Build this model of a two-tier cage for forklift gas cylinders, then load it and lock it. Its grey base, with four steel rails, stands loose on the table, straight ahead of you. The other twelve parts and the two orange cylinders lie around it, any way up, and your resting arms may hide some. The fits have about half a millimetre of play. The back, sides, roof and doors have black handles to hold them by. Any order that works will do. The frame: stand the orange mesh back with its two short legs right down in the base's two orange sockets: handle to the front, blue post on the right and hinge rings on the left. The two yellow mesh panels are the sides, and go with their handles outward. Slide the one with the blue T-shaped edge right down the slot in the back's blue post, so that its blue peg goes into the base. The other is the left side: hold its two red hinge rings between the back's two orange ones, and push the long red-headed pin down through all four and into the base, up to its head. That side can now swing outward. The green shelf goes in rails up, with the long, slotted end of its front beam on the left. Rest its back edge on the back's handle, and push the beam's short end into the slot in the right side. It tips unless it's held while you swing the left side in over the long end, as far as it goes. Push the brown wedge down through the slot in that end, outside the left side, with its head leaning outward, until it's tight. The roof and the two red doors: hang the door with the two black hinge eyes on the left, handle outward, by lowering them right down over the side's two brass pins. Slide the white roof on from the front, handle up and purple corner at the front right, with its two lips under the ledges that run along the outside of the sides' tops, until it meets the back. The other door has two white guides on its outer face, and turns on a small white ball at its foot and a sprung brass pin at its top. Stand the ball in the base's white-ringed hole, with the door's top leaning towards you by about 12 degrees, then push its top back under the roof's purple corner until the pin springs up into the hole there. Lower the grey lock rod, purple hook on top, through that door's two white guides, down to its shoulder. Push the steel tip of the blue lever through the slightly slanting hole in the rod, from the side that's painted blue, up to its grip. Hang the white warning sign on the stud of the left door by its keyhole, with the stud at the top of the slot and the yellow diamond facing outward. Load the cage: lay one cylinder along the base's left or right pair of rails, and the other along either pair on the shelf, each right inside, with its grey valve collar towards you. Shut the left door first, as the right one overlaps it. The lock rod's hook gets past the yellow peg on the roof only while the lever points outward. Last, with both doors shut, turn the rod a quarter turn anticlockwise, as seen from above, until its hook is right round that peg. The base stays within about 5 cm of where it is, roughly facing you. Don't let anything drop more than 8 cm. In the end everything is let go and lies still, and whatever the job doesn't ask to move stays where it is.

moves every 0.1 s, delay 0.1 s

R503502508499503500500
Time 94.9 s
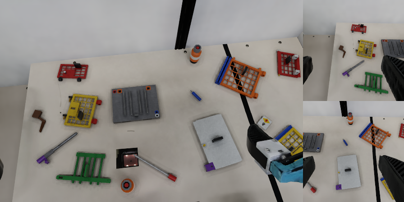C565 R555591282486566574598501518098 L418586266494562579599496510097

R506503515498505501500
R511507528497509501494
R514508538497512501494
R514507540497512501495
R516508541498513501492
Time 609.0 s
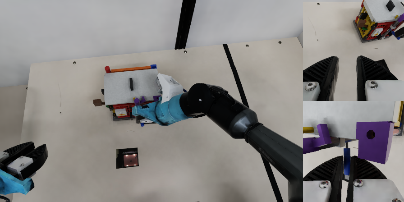C565 R489646304443582511582555513009 L430622279535563570593474476024

hold
R498500500
R496499500499501501491
R497499501
R498499501499502502491
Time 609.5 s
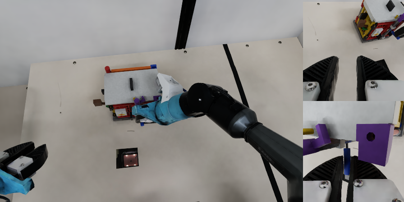C565 R488646304443582511582555513009 L430622279535563570593474476024

R499499501
R501499501
R499500500
R498500499
R498500499
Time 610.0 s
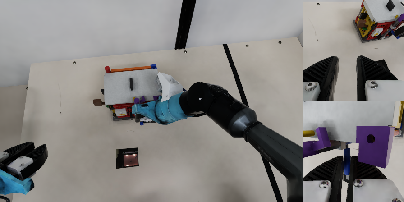C565 R488646305443581511582556512009 L430622279535563570593474476024

R497500500
R499500501
R501500502
R499499501
R498499501
R497499501
R497499502
R498499504
R500499505
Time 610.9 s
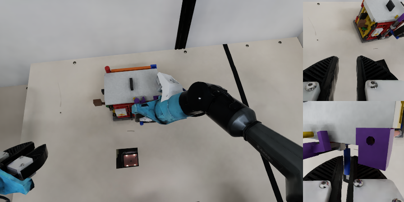C565 R488647305443581511582556511009 L430622279535563570593474476024

R500499504
hold
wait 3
R500499500
R499499499
R499499498501501500491
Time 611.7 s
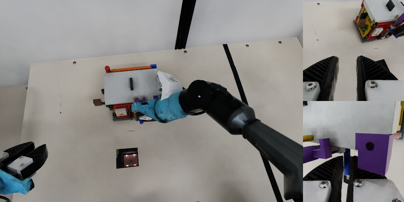C565 R488647306443581511582556511009 L430622279535563570593474476024

R500499498
R500499498
R500499498
R500499498501501500514
R500499498501501500512
R500499498501500500509
R500500496
R500501495
R500501496
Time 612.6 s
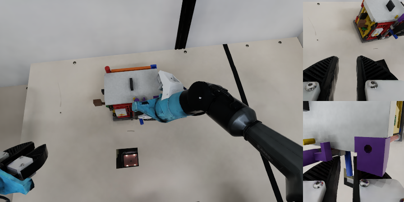C565 R488646307442581513582557510018 L430622279535563570593474476024

R500501497
R499500497
R499500498
R500500498
hold
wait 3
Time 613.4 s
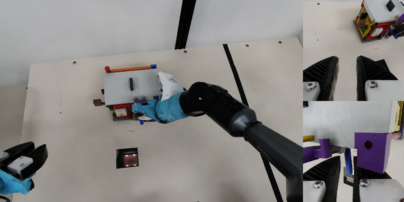C565 R488646306443581512582557511018 L430622279535563570593474476024

hold
R504496500
R507492500
R507487495501497498500
R507484492503494497500
R502485489506489495500
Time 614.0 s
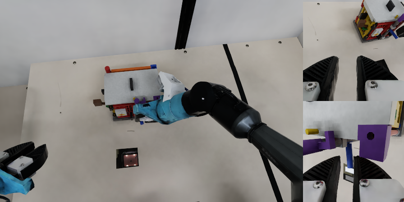C565 R489644304443582511582555514018 L430622279535563570593474476024

R497487487508485493500
R493490486509481492496
R492491484510480491500
R493491485511480491495
R494491486512480490500
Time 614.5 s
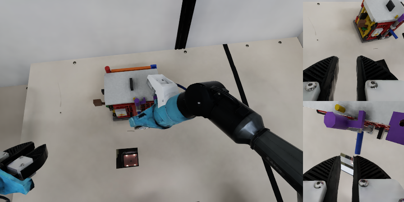C565 R488640298449586507581544538016 L430622279535563570593474476024

R494491488512480490495
R495490489512480491500
R496489490512480491504
R496488491512481491500
R497487492513481490504
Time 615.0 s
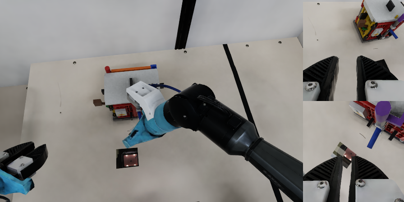C565 R486636291460591508569524569011 L430622279535563570593474476024

R497487493514482490500
R498486494514482490504
R498484495514482491500
R498483496514482491504
R498482497515483490500
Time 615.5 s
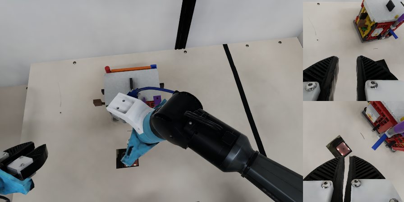C565 R486632287469594514551504586005 L430622279535563570593474476024

R498487500515483489490
R499493503514484488500
R499502507513484487500
R499510511513484486500
R499516513512484485500
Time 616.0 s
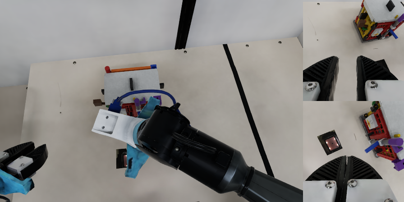C565 R486628287479594526527480594000 L430622279535563570593474476024

R498518513512484485500
R498519513511484484500
R496519513511483484500
R495518512511483485500
R494516512511483485500
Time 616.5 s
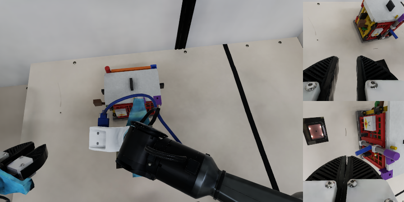C565 R486634291492592537498462593000 L430622279535563570593474476024

R493515512511483485500
R492514511511483485500
R491514511510482485500
R491513510510482485500
R490512509510482485500
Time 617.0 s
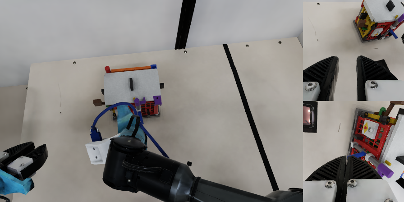C565 R485639295500587549467454582000 L430622279535563570593474476024

R489512509510482485500
R488512508510483485500
R488512508510483485500
R490512509507487488500
R493512510505491492500
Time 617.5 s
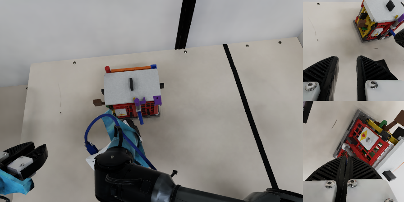C565 R482642298504579561440454565000 L430622279535563570593474476024

R495512509503495495500
R496511508503496497500
R497510506502497498500
R497510506
R497511506
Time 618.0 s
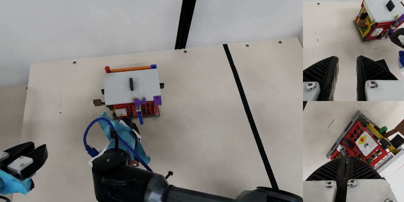C565 R481645300504577564432455558000 L430622279535563570593474476024

R498511507
R499510506
R499508505
R499506503
R499506503
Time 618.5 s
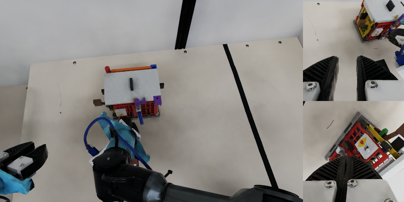C565 R480646301504576564431455557000 L430622279535563570593474476024

R499506503
R499506503
R499505502
R500503501
hold
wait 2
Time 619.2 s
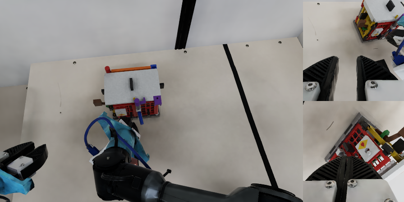C565 R480648302504576564431455557000 L430622279535563570593474476024

hold
R503499501
R505498502
R510498502
R514496503
R516495502
R516495502
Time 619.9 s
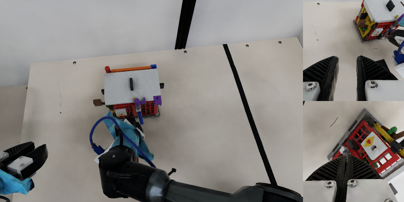C565 R484649302505577564431457558000 L430622279535563570593474476024

R516496501
R516497501
R515498502
R515499503
R513498507
